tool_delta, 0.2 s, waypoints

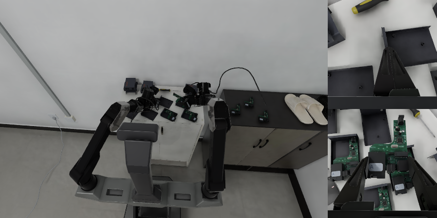R 121 841 702, -65 59 48, 59 -1 81, 59. L -37 898 757, 48 55 68, 82 0 -57, 0. Camera 934, 0 80 60, 100 0 0

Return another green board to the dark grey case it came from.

R510483553513499493485 L500500500
